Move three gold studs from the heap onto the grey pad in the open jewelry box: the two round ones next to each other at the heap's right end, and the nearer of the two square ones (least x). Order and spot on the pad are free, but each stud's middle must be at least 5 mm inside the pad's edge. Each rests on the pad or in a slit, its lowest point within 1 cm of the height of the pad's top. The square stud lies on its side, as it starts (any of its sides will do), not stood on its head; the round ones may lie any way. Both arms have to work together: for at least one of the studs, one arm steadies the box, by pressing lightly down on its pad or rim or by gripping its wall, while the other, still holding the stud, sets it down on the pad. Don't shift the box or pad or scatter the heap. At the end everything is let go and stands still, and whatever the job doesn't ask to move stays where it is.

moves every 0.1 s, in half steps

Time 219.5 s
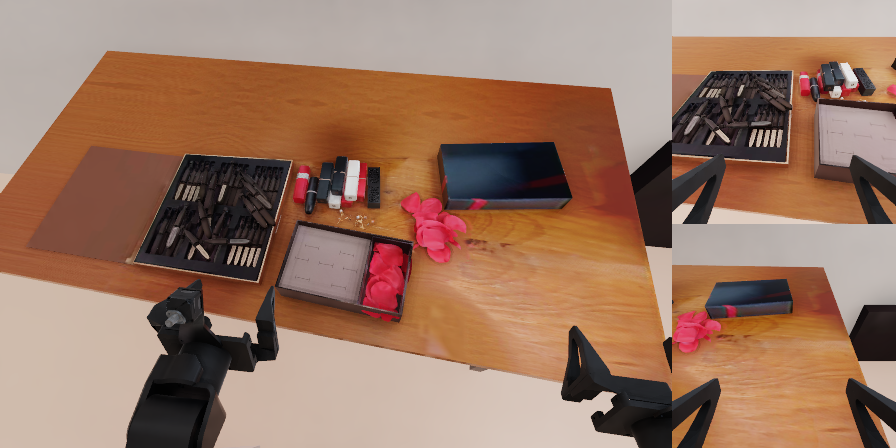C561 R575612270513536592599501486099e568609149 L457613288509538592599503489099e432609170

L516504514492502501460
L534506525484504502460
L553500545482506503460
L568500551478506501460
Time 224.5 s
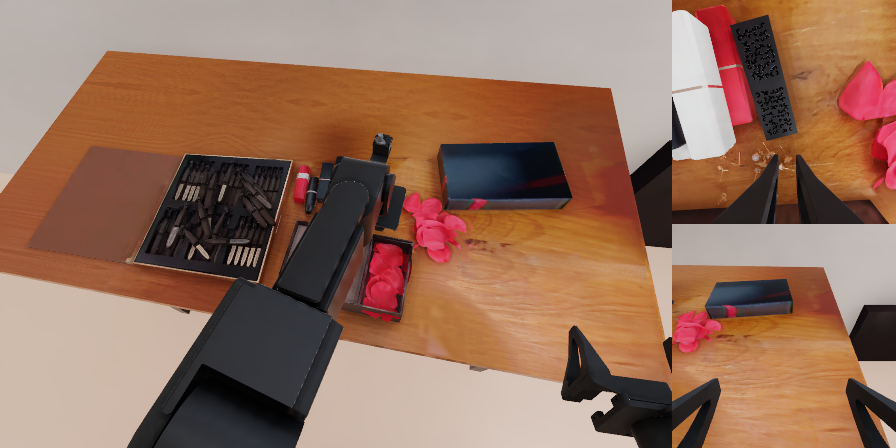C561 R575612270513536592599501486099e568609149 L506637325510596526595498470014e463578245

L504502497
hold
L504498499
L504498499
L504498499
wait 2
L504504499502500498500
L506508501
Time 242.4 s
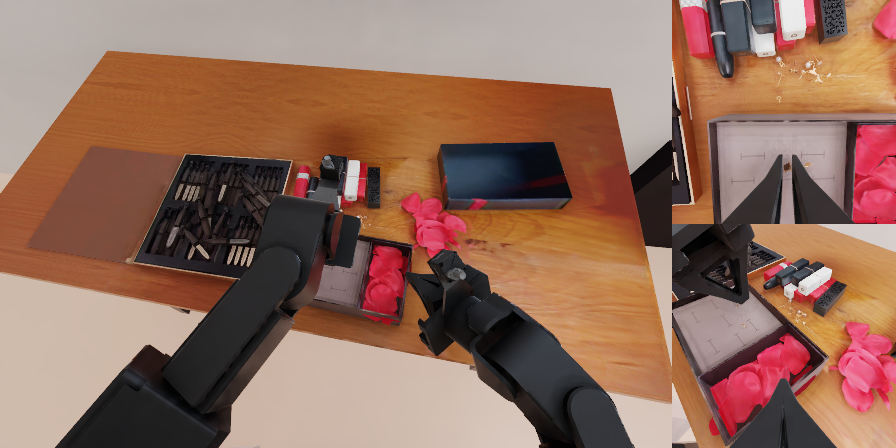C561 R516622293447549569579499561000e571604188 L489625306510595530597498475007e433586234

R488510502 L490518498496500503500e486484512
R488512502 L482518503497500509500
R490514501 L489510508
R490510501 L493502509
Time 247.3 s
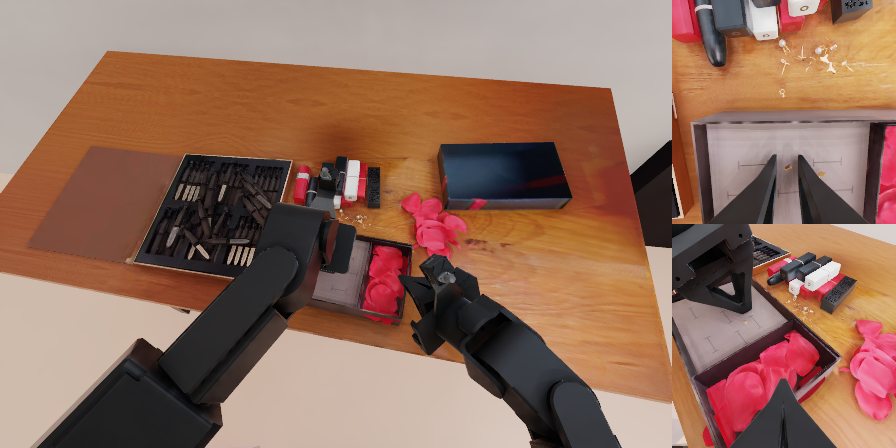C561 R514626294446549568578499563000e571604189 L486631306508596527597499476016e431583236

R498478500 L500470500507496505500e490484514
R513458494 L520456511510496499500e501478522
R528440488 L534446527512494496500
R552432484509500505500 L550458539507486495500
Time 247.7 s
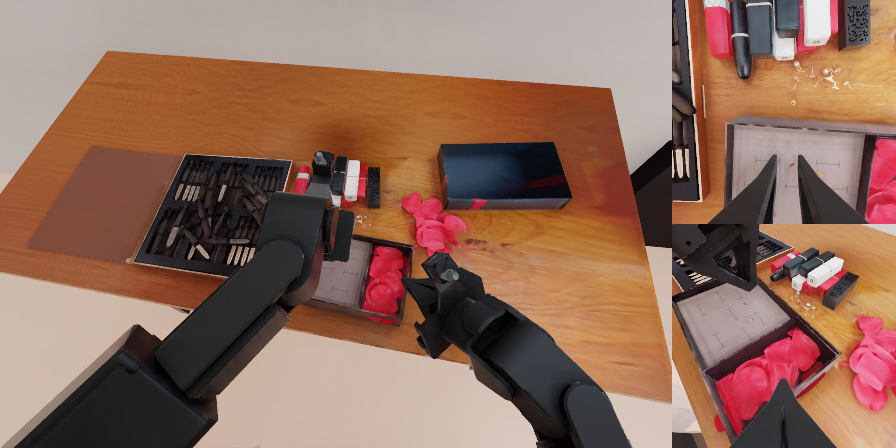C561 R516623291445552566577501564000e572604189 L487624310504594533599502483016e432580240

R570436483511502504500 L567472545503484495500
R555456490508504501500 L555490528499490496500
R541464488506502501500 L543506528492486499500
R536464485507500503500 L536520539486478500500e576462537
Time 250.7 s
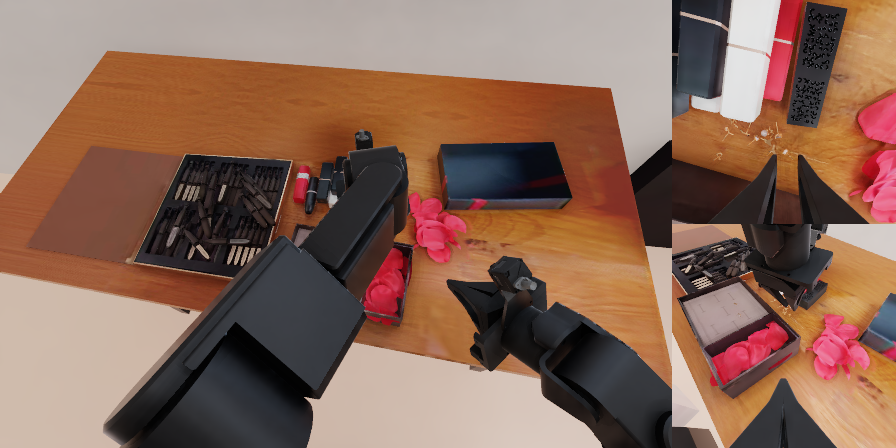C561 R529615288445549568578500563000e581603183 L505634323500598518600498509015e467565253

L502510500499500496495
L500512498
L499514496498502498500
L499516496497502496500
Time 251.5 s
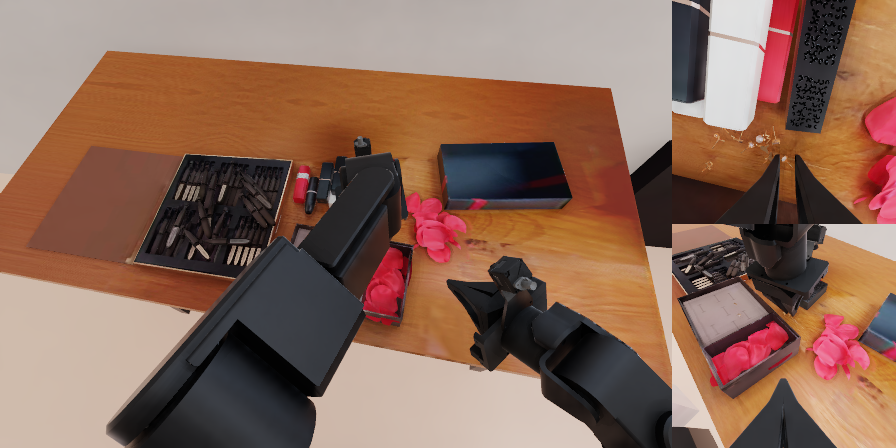C561 R529615288445549568578500563000e581603183 L505638322503599517600495509012e467565253

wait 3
L498502500
L496506501
L496510501502500498500
L498512500
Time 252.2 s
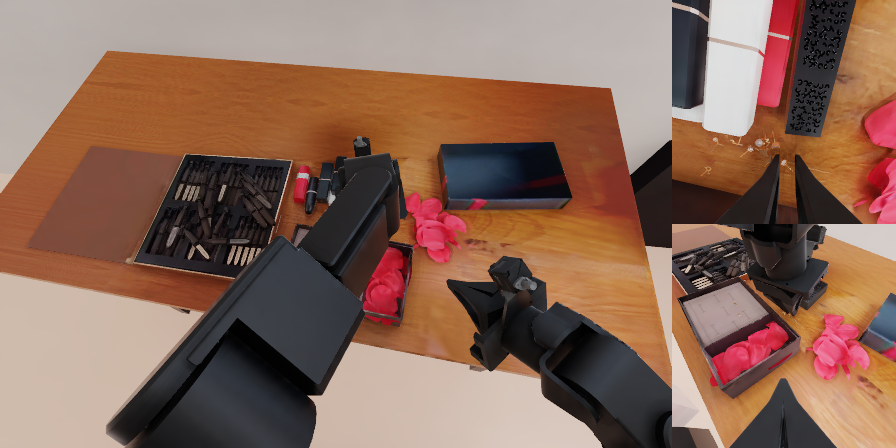C561 R529615288445549568578500563000e581603183 L505638323504598518599494508012e467565253

L498510498
L495510495
L498504498
L500502498
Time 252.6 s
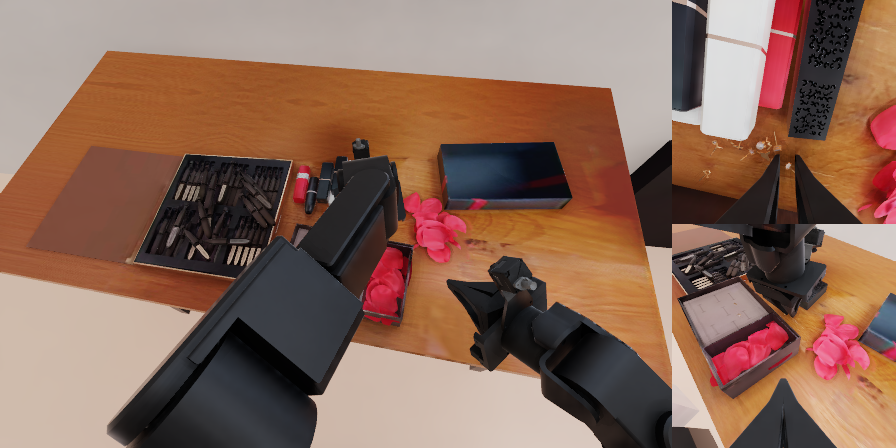C561 R529615288445549568578500563000e581603183 L505639323504598518599494508012e467565253

hold
L500500500500500500495
L500502498500500500495
L500502498500500500495
L500502498500502500495
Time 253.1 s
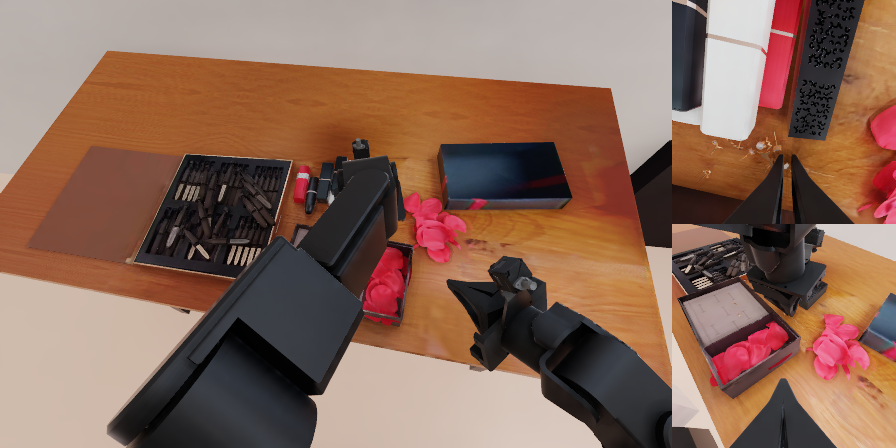C561 R529615288445549568578500563000e581603183 L505639323504598517599494508006e467565253

L500500500500500500495
L498500502500500500495
L498502500500500500507
hold
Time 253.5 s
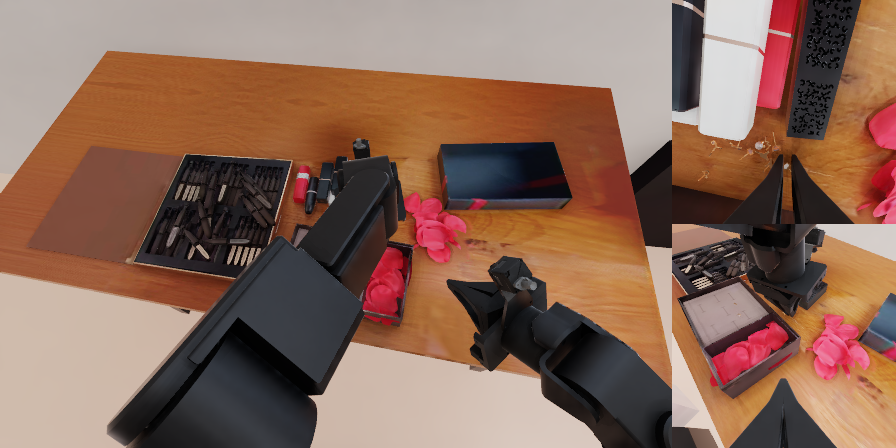C561 R529615288445549568578500563000e581603183 L505639323504598518600494508006e467565253

hold
hold
L500494500
L500486502501498504500
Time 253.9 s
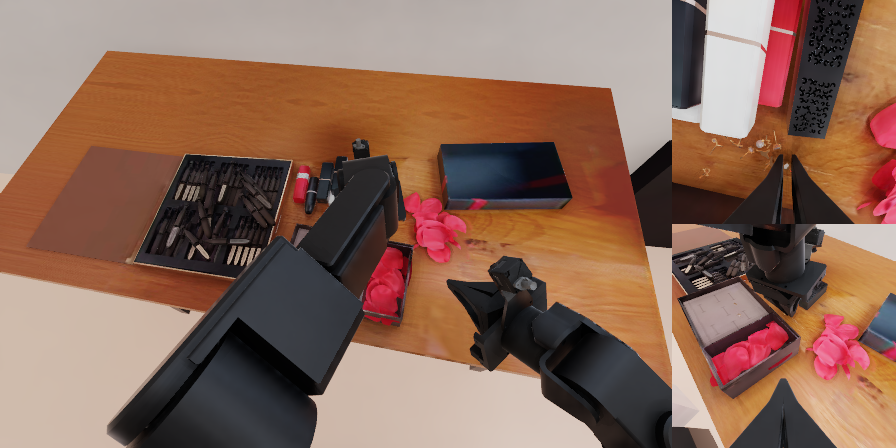C561 R529615288445549568578500563000e581603183 L505639323504598517599494509006e467565253

L501472506503500506500
L501466506503500508500
L505472509505502505500
L499488506
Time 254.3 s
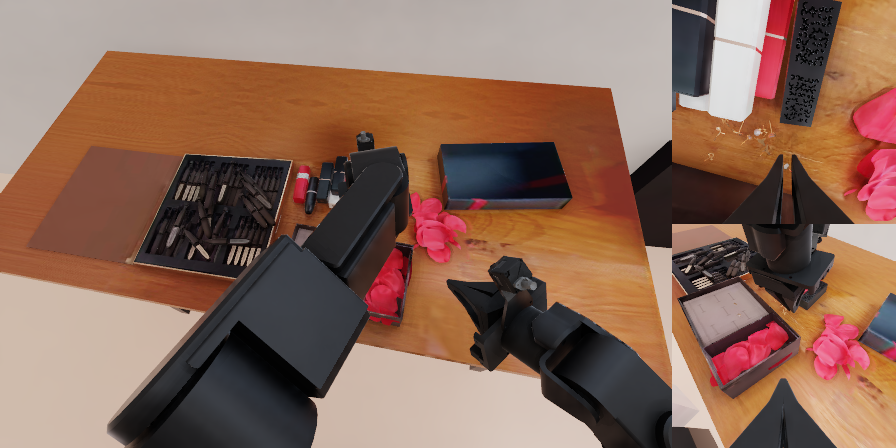C561 R529615288445549568578500563000e581603183 L506635322502599517599497510006e467565253

L495494505
L495494505
L495494507
L497494507
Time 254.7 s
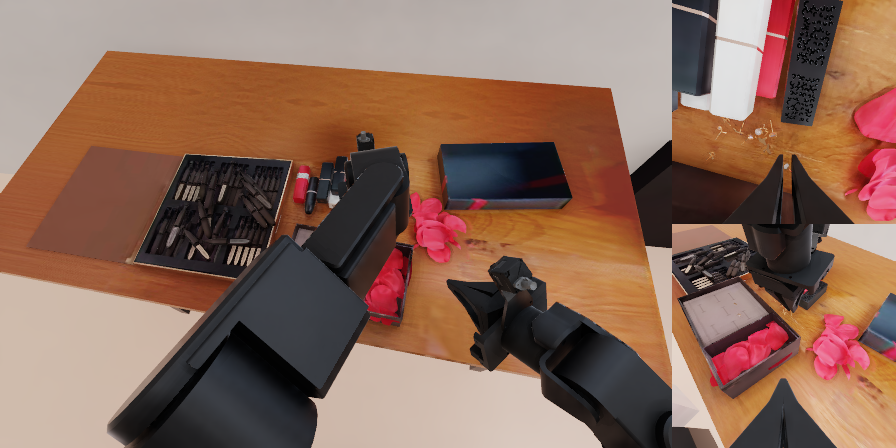C561 R529615288445549568578500563000e581603183 L506635322501599517599497510006e467565253

L495496505
L497496505
L497496505
L497496505
L496498503
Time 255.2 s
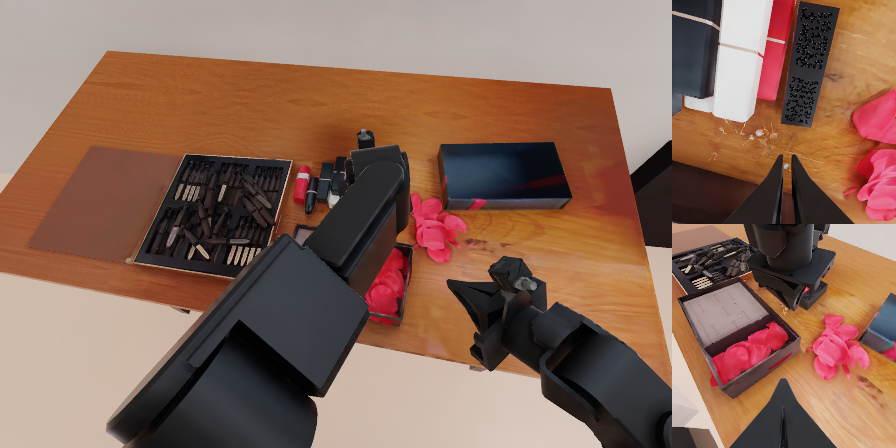C561 R529615288445549568578500563000e581603183 L506634323501598517600498510006e467564253

hold
hold
hold
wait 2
L500480498504502501500
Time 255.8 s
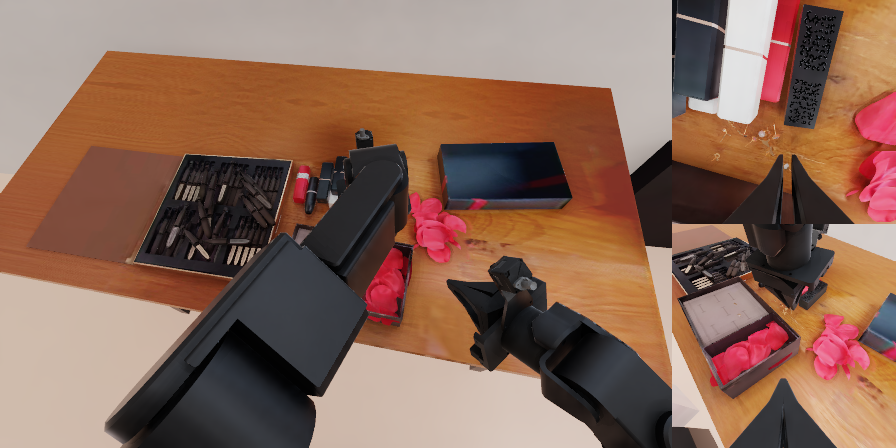C561 R529615288445549568578500563000e581603183 L505633323500598518599499510006e466565253

L497460496507502503500
L497450490516508500500
L490456473518512499500
L483470452520514499500
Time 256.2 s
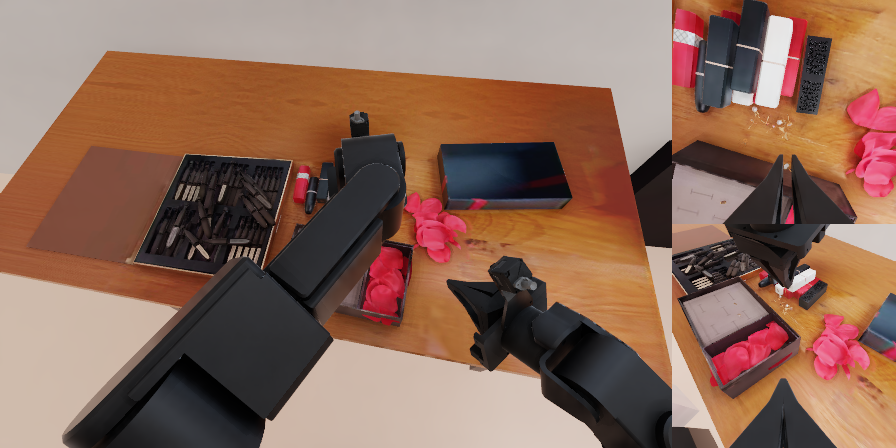C561 R529615288445549568578500563000e581603183 L501622322497596528600501507006e455570250

L477472443522514499500
L490484449514514498500
L490500447508514497500
L479508440508512497500
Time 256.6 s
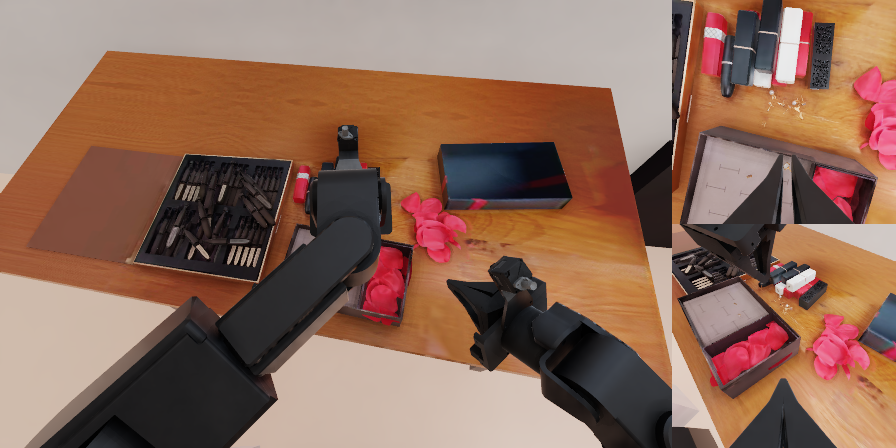C561 R529615288445549568578500563000e581603183 L497619313500592539600500499006e442577245

L472514435506510497500e434524467
L471530440500508500500e445516472
L483526454498508500500
L492528457496506499500
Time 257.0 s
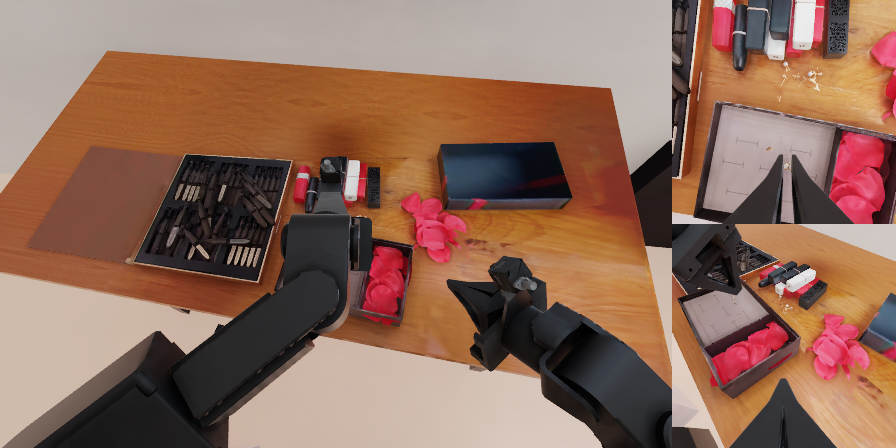C561 R529615288445549568578500563000e581603183 L491622304502591540600500494006e432580239

L490530459496506499500
L489526469
L493524479
L499524482494502499500e493500497
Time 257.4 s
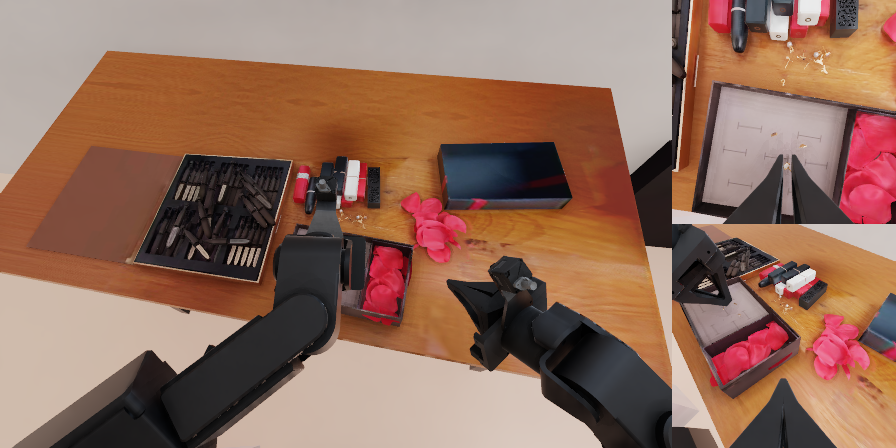C561 R529615288445549568578500563000e581603183 L489625300503592540600500492006e429582236

L499526482494502499500e494498499
L493522491
L495522491
L496522488494500501500
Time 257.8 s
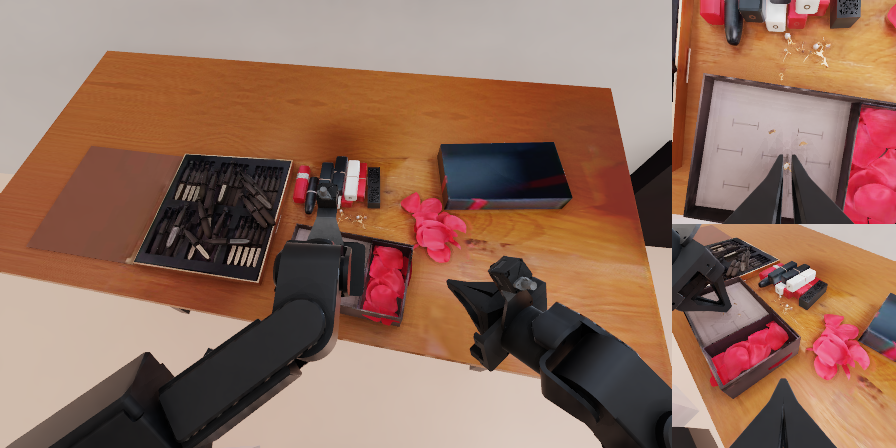C561 R529615288445549568578500563000e581603183 L489627300504592540600500491006e428582236

L496524484492500501500
L496522486494500499500
L496520488
L492518489
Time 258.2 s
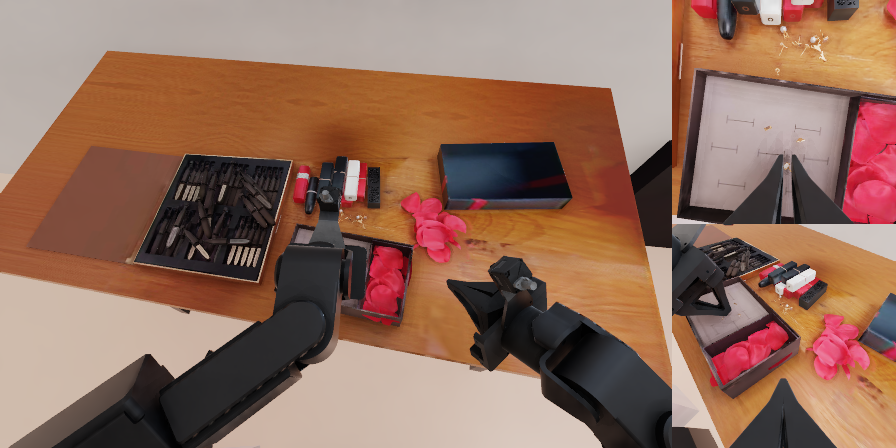C561 R529615288445549568578500563000e581603183 L490628299504592539599500489006e428583236

L493516491
L493516491
L495512495
L498508498
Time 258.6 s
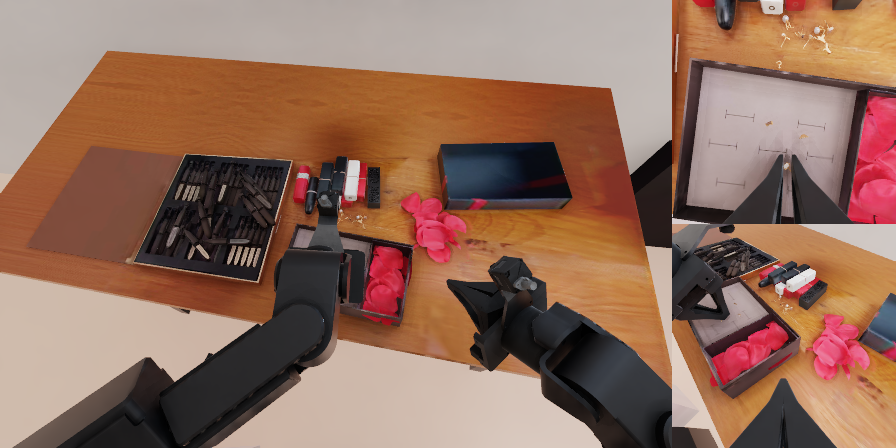C561 R529615288445549568578500563000e581603183 L489630297504593537599500490006e428583235

hold
hold
hold
hold
R502500500500500500520 L502502500500500500514
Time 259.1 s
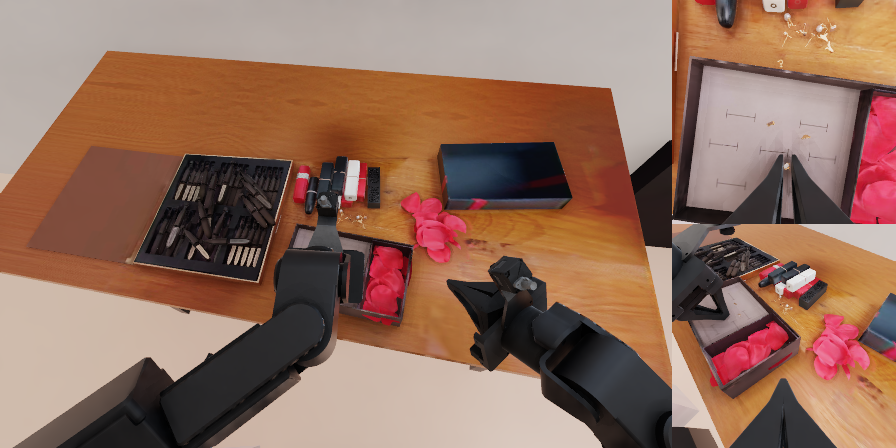C561 R529615288445549568578500563002e581603183 L489630297504593537600500490008e428583235

R502500500500500500520 L502502500500500500512
R500500500500500500515 L502500500500500500507
L502496500
L500484500504498501500
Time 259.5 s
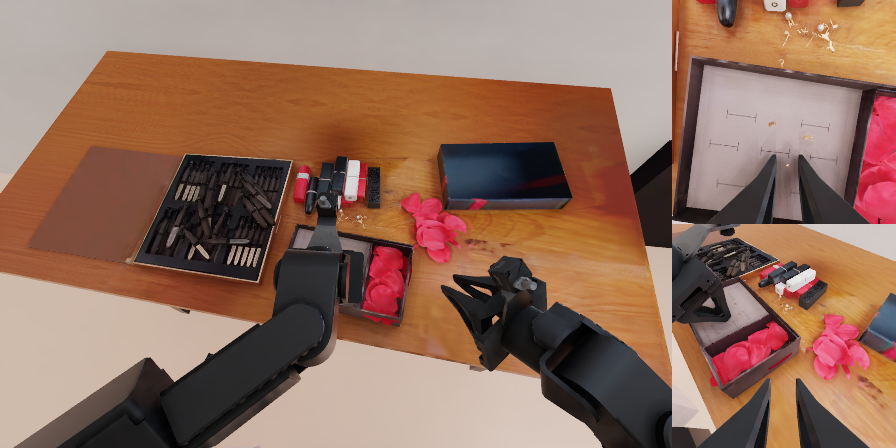C561 R529615288445549568578500563019e581603183 L488631297503593537600500491017e427583235

L502472502509498503500
L504452501512502500500
L504444501514504498500
L499446506514502498500
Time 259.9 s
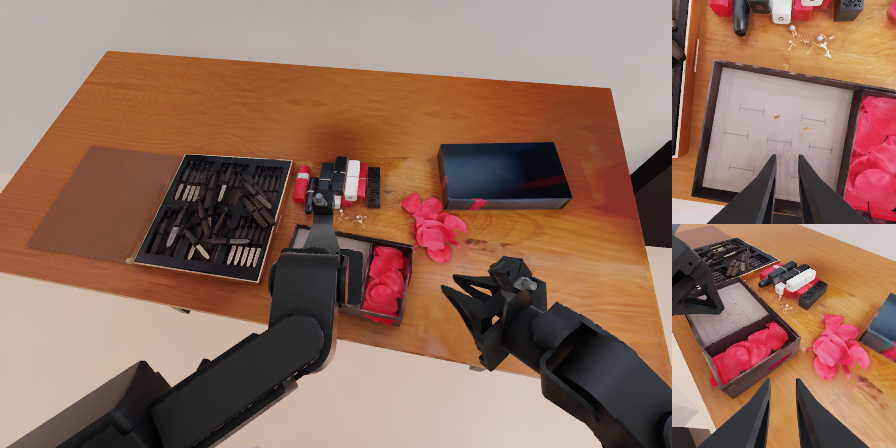C561 R529615288445549568578500563019e581603183 L488625296503591541600501493017e426582235

L501462506510502499500e486478516
L503464506512502498500e486478516
L497462507512504500500
L497464505510504499500
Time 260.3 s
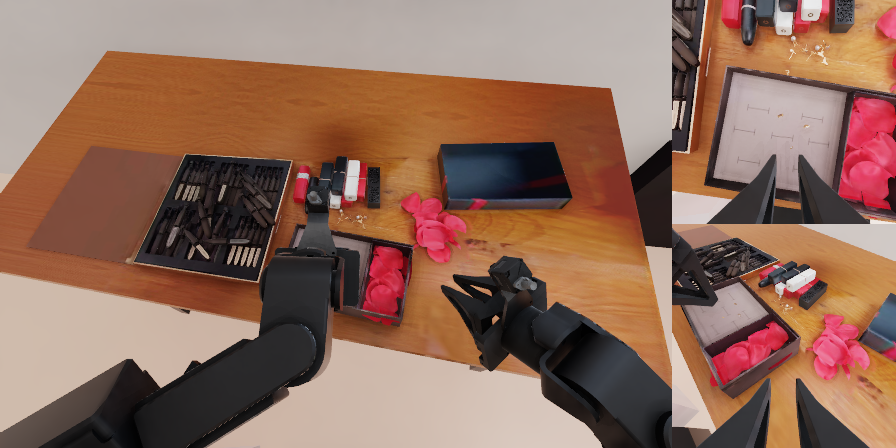C561 R529615288445549568578500563019e581603183 L487621296504589545600500492017e424580236

L499466504510502499500
L499466506510500499500
L499468504510502499500
L497470505510502501500
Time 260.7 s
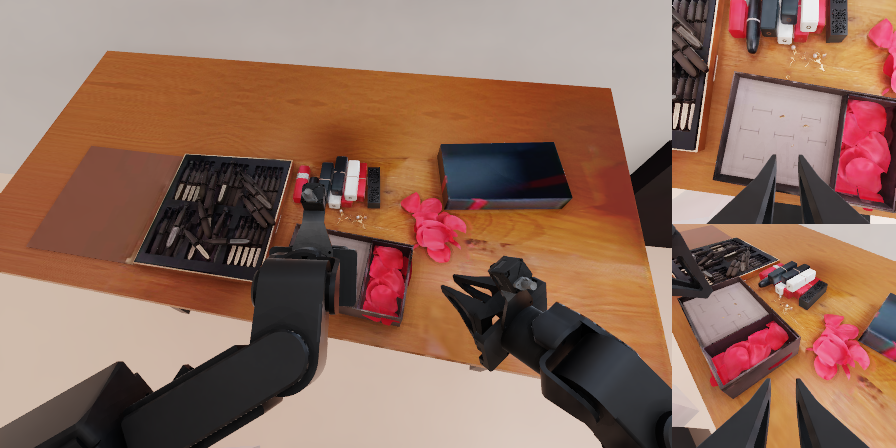C561 R529615288445549568578500563019e581603183 L487618296504587548600499492017e422580236

L497474505508502501500
L503482504
L503484504e496484511
L503486506e496486511
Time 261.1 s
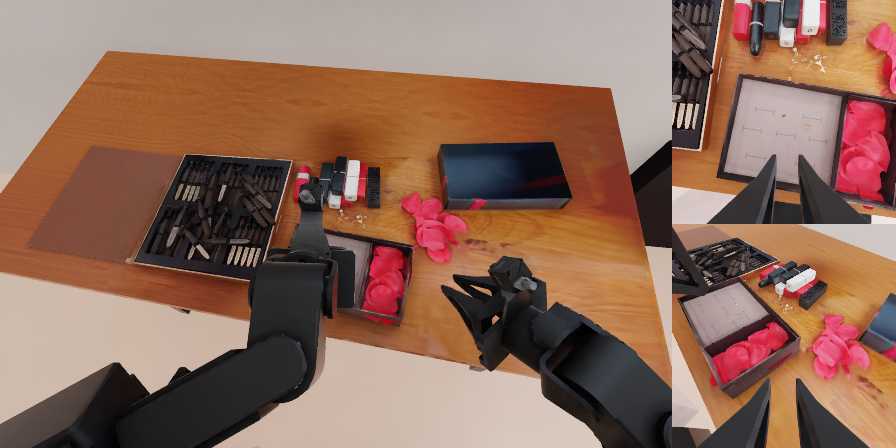C561 R529615288445549568578500563019e581603183 L486617296504587549600500492017e421579237

L501482508
L501482508
L501486506
L499492504
